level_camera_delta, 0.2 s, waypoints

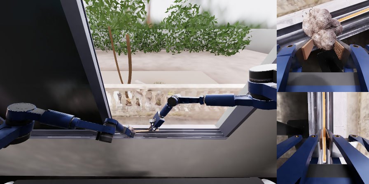R 95 694 454, -36 93 1, 2 0 100, 7. L -77 711 417, 21 92 32, 93 -8 -36, 47. Base. Camera 756, 0 57 82, 100 0 0

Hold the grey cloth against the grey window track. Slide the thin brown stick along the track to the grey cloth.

R493499500500500500495 L500500500500500500495 B500500500
